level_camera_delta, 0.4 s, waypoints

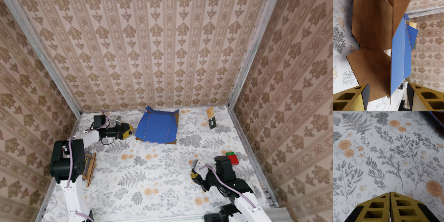R 123 779 283, -69 62 37, 48 1 88, 0. L -228 781 551, 88 35 33, 37 -93 -1, 45. Camera 896, -1 74 67, 100 1 0

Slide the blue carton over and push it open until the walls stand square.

R500500500 L546514516502503495499
